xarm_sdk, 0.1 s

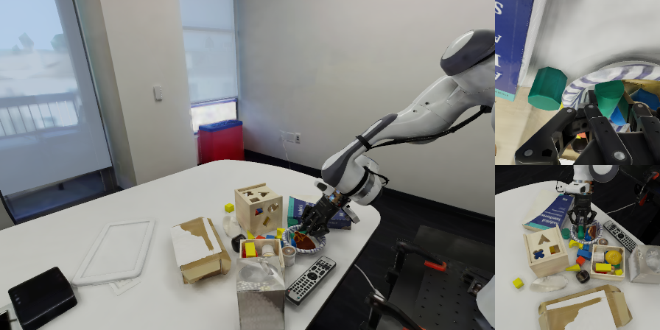R 517 -202 29, 45 38 -81, -79 59 -17, 29. Camera 155 518 612, 60 -71 -37, -77 -63 -4
arm.set_servo_cartesian([516.9, -202.3, 29.3, -168.0, 34.3, -119.7])
arm.set_gripper_position(286)

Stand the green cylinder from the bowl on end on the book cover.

arm.set_servo_cartesian([514.2, -203.0, 57.6, -167.8, 33.8, -119.6])
arm.set_gripper_position(0)
